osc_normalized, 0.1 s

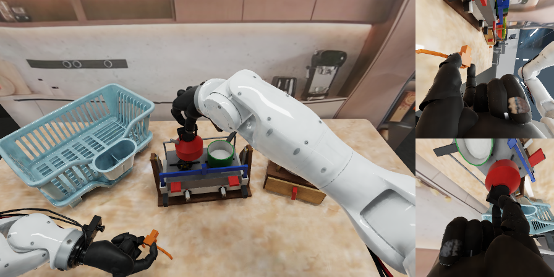R 538 62 275, -13 32 -94, -94 -35 1, 12, tips 2 -140 181, -3 -158 180, -10 -140 106, 3 -137 95, 18 -130 87. L 295 147 108, 51 -41 -75, -38 -90 23, 23, tips -4 137 181, -2 171 177, -15 141 92, 4 140 85, 17 139 82. Camera 92 -13 692, 70 2 -71, 2 -100 -1

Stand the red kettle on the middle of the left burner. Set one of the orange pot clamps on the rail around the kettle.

[-0.002, 0.017, -0.017, 0.008, 0.003, 0.028, 1.00, 0.000, 0.000, 0.000, 0.000, 0.000, 0.000, 0.000, 0.000, 0.000, 0.000, 0.000, 0.000, 0.000, 0.000, 0.000, 0.000, -0.023, 0.001, 0.001, -0.017, -0.025, 1.00, 0.000, 0.000, 0.000, 0.000, 0.000, 0.000, 0.000, 0.000, 0.000, 0.000, 0.000, 0.000, 0.000, 0.000, 0.000]
